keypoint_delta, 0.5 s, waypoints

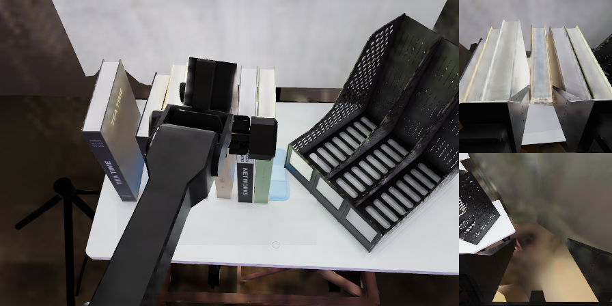R 502 448 -33, 43 65 63, 82 1 -57, 86. L -36 513 383, 6 73 68, 99 1 -10, 27. Camera 736, -3 84 55, 100 3 0

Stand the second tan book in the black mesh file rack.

R500499500497500502504501497 L499487486474500503528501498
